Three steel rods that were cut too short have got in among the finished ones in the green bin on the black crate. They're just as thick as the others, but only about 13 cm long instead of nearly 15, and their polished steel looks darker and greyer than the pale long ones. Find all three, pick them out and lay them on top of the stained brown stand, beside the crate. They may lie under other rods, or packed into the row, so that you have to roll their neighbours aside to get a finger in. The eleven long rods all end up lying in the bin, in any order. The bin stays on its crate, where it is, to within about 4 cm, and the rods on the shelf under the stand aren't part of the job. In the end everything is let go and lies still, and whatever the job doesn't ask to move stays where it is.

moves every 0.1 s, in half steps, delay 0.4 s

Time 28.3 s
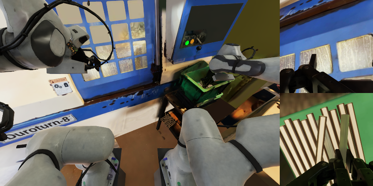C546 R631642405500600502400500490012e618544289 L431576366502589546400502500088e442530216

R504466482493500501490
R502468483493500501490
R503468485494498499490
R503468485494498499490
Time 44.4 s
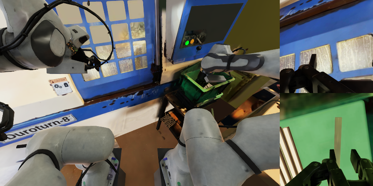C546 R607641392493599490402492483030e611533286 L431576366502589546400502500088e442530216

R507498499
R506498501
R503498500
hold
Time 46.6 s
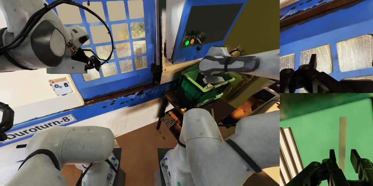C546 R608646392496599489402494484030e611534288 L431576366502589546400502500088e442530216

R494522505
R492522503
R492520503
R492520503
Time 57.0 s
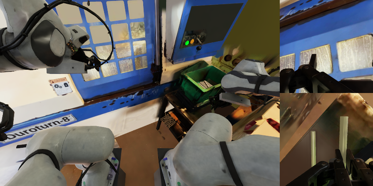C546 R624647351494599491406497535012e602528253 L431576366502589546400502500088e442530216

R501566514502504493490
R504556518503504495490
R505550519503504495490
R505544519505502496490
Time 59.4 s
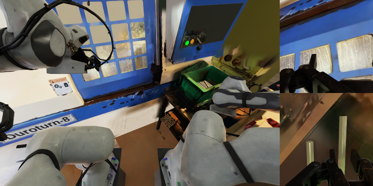C546 R625670351497599490406501535030e612535263 L431576366502589546400502500088e442530216

R501508507
R501506504
R501506504
R501506504
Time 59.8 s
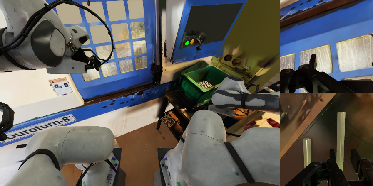C546 R624671352497600491406500535030e613536263 L431576366502589546400502500088e442530216

R501506504
R501506504
R499506506
R498504504
R500502503
hold
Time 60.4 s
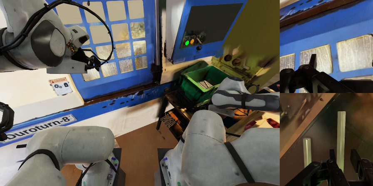C546 R624671352497600491407500536030e613536263 L431576366502589546400502500088e442530216

hold
hold
R500464500
R500426500
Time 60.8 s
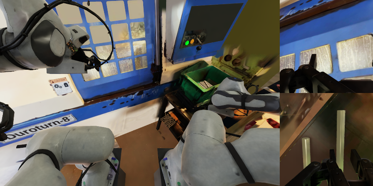C546 R624672353497600492407500536030e613536262 L431576366502589546400502500088e442530216

R499380498
R497346487
R498332474493498501500
R496334462492496499500
R491342459489494499500
R486348463489492499500
R483352468487492500500
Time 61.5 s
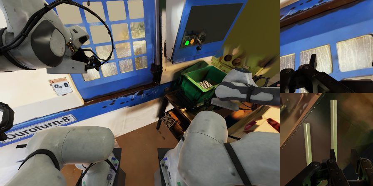C546 R625652358496600497408497539030e608533256 L431576366502589546400502500088e442530216

R483352475488492501500
R486358501492490503500
R488364524494488505500
R491406553497486505500
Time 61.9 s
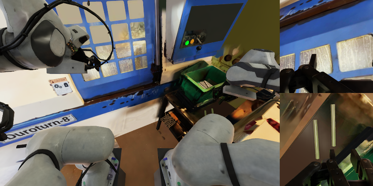C546 R627627355498600496408500539030e598527247 L431576366502589546400502500088e442530216

R493446572497482505500
R492478585495480506500
R489496567491482505500
R496500569491482502500
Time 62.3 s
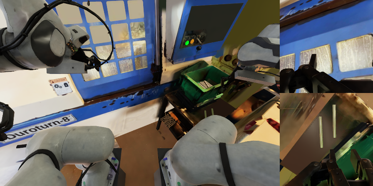C546 R629604360500600498407501538030e596525248 L431576366502589546400502500088e442530216

R499498574492482499500
R505498585494482499500
R503496572493484498500
R503494576495482497500
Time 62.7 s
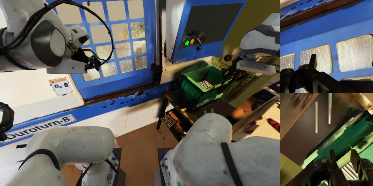C546 R630602371498600499405498532030e600525257 L431576366502589546400502500088e442530216

R504492580498480497500
R508492588499480496500
R504490573499482496500
R505508565499480496500
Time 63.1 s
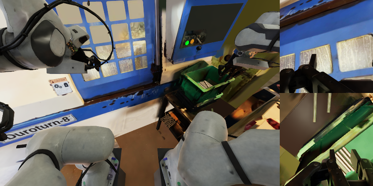C546 R632604381498600499404498528030e603525267 L431576366502589546400502500088e442530216

R507524561499476496500
R512540561499472496500
R508530547499476496500
R504540538499476496500
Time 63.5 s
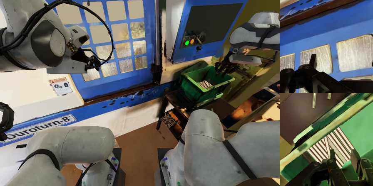C546 R634606393498600500402498522030e606527277 L431576366502589546400502500088e442530216

R501552530500474497500
R502568526502470499500
R498558524504474502500
R498558527505480494500
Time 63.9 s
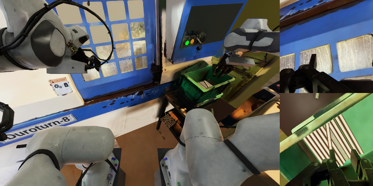C546 R637613399500600499401500514030e608529285 L431576366502589546400502500088e442530216

R501550527505484486500
R500544526502488480500
R496534521501492482500
R492526516502494486500
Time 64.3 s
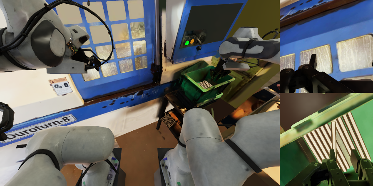C546 R640626402503600499400503505030e611533289 L431576366502589546400502500088e442530216

R491516512501496489500
R493510508502496493500
R493508508502498496500
R493506508
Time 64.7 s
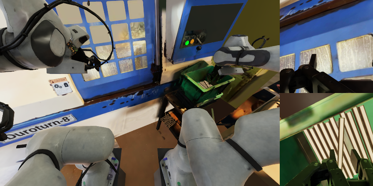C546 R641633404510600499401510502030e612535291 L431576366502589546400502500088e442530216

R492506509502498496500
R491506512
R490504510
R490498510
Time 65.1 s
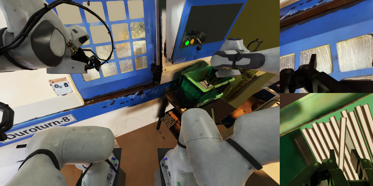C546 R642637404512599499401512502030e612536292 L431576366502589546400502500088e442530216

R492492509
R492488509
R492486509
R492486509
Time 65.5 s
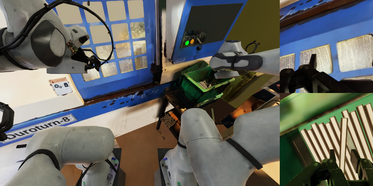C546 R642639404513599498401513502030e613537293 L431576366502589546400502500088e442530216

R492486506
R494488502
R496488498
R499492496
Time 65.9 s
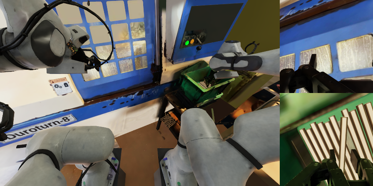C546 R641639405513599499401513502030e613537293 L431576366502589546400502500088e442530216

R502494493
R503496490
R503496490
R503496490
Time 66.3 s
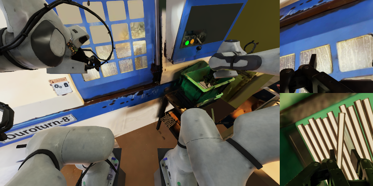C546 R640638406513599500401513501030e613537294 L431576366502589546400502500088e442530216

R504496492
R504496492
R504496492
R504496492
R505504491
R507514492
R507522492
R505528494
R503528498
R503528500
R501526504
R501526507
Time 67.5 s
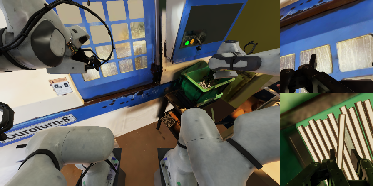C546 R641640405514599500401514501030e613537293 L431576366502589546400502500088e442530216

R499526508
R497524510
R497522510
R497522510
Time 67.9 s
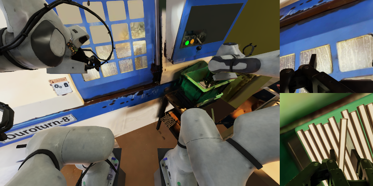C546 R641643404515599499401515501030e613537293 L431576366502589546400502500088e442530216

R497522510
R497522510
R497522510501500502470
R497520510501500502470
R496522508500500503471
R498520504500500503486
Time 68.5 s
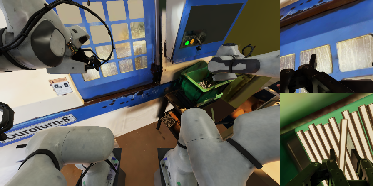C546 R641643404515599499401515501030e613537294 L431576366502589546400502500088e442530216

R498520504501500504489
R498520504501500504489
R498520504501500504489
R498520504
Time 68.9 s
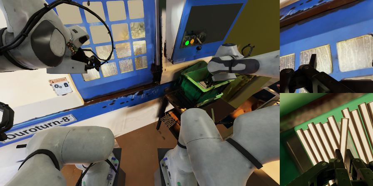C546 R641643405516599500401516501011e613537294 L431576366502589546400502500088e442530216

R498518504
R498518504
R498518504
R498504504
R497488502
R490470500
R484452495
R473432491
R464420480
R472434474
R482452471493500501490
R489468473492500499490
R492476476493500501490
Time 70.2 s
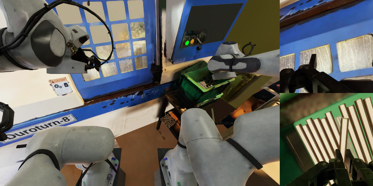C546 R639638407514599503401514501011e612536293 L431576366502589546400502500088e442530216

R492478481494500502490
R494478482
R494476482
R495476481
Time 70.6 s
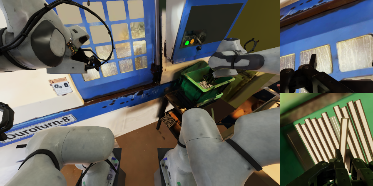C546 R637635405514599502401514501011e611534291 L431576366502589546400502500088e442530216

R495476481
R495476481
R494476482
R494476482
R496478485
R497480487
R497482487
R497482487
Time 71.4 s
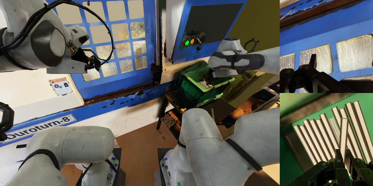C546 R637635405513599502401513502011e611534291 L431576366502589546400502500088e442530216

R496482488
R496482488
R499484488
R497488490
R498490491
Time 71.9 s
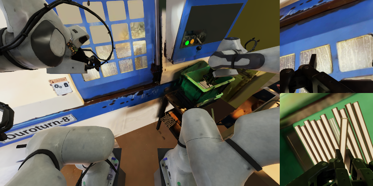C546 R637634404513599501401513502011e611534291 L431576366502589546400502500088e442530216

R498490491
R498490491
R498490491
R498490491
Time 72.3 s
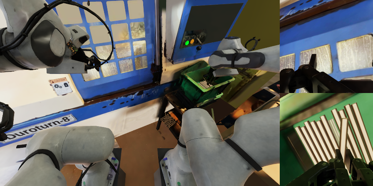C546 R637634404514599501401514502011e610533290 L431576366502589546400502500088e442530216

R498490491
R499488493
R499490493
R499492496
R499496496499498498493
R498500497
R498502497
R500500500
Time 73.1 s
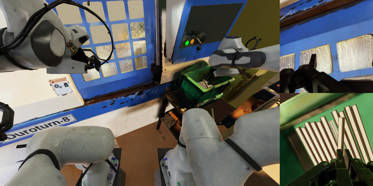C546 R637632404514599500401514501000e610532290 L431576366502589546400502500088e442530216

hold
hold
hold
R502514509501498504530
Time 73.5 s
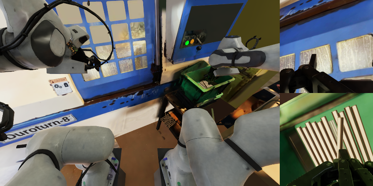C546 R637632403514599500401514501000e609532290 L431576366502589546400502500088e442530216

R504528518499498508530
R505540526500496513530
R505552536499496516518
R502550539501498514506
R498546537503498513500
R496542531503500513500
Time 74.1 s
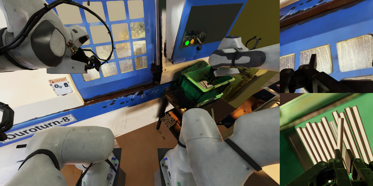C546 R637634403513599499401513499028e610533291 L431576366502589546400502500088e442530216

R497536525503500510500
R498538524502500509500
R498542524503500508500
R498546524502500506500
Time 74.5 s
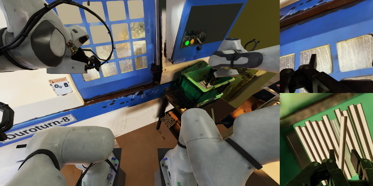C546 R638637405511599499401511499031e611534293 L431576366502589546400502500088e442530216

R498546527502498506500
R499546528505498506500
R501544530506498505500
R503542530505500503500
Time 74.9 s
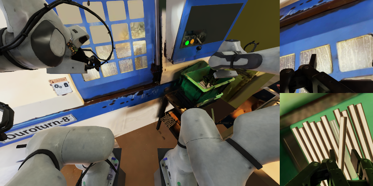C546 R638639404509600498400509499031e612536293 L431576366502589546400502500088e442530216

R505540529505500503500
R503536530
R503532530507498502500
R503530530506498501500
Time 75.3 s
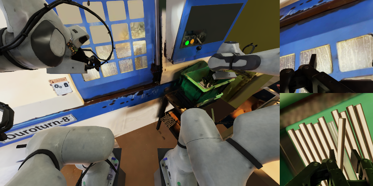C546 R637642404508600498400508499031e612537294 L431576366502589546400502500088e442530216

R505528529
R505528529504498502470
R505528529504500502470
R507528528504500502470
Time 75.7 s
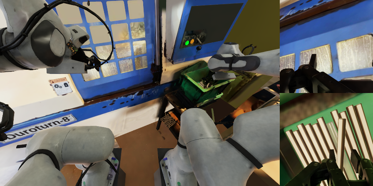C546 R637643404508600498400508499031e613537294 L431576366502589546400502500088e442530216

R505528526504500502485
R505528526504500502489
R505528526504500502489
R504528528504500502489
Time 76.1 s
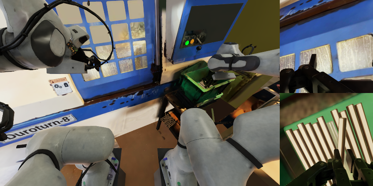C546 R637643404508600498400508499011e613537294 L431576366502589546400502500088e442530216

R505528526
R505528526
R505528526
R505528526
R504514528
R501498524
R491480512
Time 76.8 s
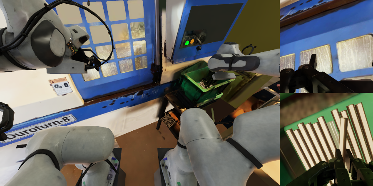C546 R637643404508600498400508499011e613537295 L431576366502589546400502500088e442530216

R487462500
R477446487
R470434478
R470446478
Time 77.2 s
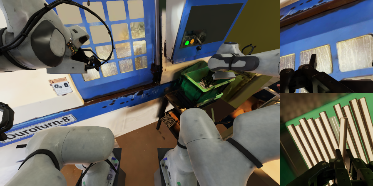C546 R638642407508600500400508499011e613538295 L431576366502589546400502500088e442530216

R473464478
R477482477
R481492479
R481494479
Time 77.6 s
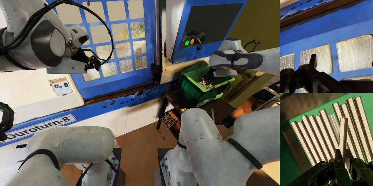C546 R637634407508600501400508499011e613537293 L431576366502589546400502500088e442530216

R482494481
R482492481
R485492481
R485492481
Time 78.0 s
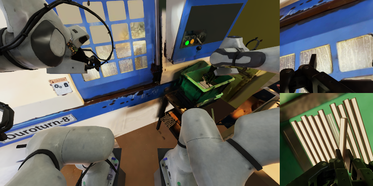C546 R636634407508600501400508499011e613536292 L431576366502589546400502500088e442530216

R485492481
R485492481
R485492481
R486492483
R492492486
R497494490
R499496496
hold
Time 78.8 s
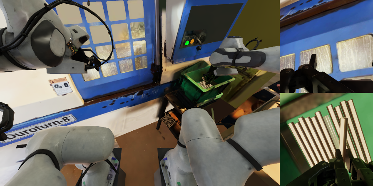C546 R634634405506600500400506499011e612535291 L431576366502589546400502500088e442530216

hold
hold
R473500485500486503490
R448500472499474506490
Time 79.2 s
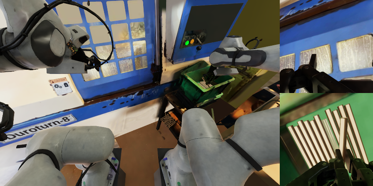C546 R634633404507600499400507499011e611534290 L431576366502589546400502500088e442530216

R451500473498476504490
R443498466498472504490
R435498462498466504490
R441498467498470504490
R439498467498468504490
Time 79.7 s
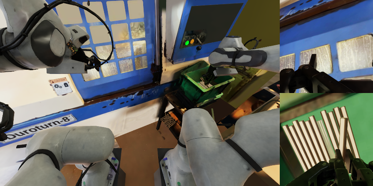C546 R628633402505600499401505490011e611533288 L431576366502589546400502500088e442530216

R437500465498464504490
R443514469498468504490
R451528473500474503490
R469524483501484502490
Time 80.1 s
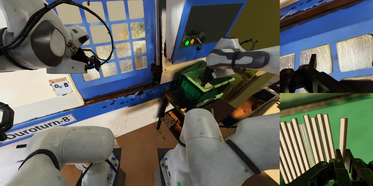C546 R619633397503600498403502475011e610532284 L431576366502589546400502500088e442530216

R488530497503490500490
R502532506504494499490
R510536513506496498490
R512538516505496496490
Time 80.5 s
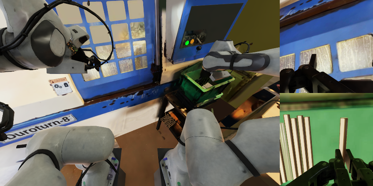C546 R610636391500600496407499462011e610531281 L431576366502589546400502500088e442530216

R509532518505496496490
R506528521505496496490
R506524523505496496490
R506524523505496496490
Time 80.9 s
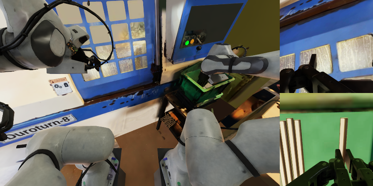C546 R609641389500600495408498462011e610531281 L431576366502589546400502500088e442530216

R506524523506496498490
R506524523506498498490
R504522522506498498490
R503520523506498498490
